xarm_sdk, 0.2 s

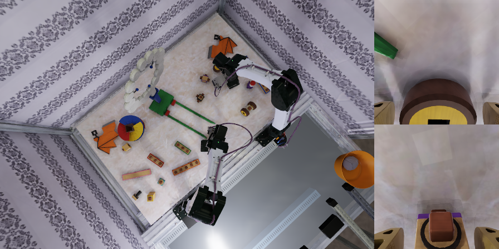R 380 -318 27, -3 -24 -97, 96 -27 4, 54. L 158 16 13, -4 -1 -100, -68 -74 4, 69. Camera 259 98 950, 9 -6 -99, -65 -76 -1
right.set_servo_cartesian([379.5, -318.1, 26.8, 177.9, 14.1, 73.7])
right.set_gripper_position(483)
left.set_servo_cartesian([157.6, 15.9, 13.3, 178.0, 1.6, -42.6])
left.set_gripper_position(614)

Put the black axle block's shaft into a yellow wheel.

right.set_servo_cartesian([379.2, -312.9, 45.8, 177.4, 14.0, 73.6])
right.set_gripper_position(491)
left.set_servo_cartesian([157.5, 17.8, 31.9, 177.7, 1.2, -42.7])
left.set_gripper_position(621)
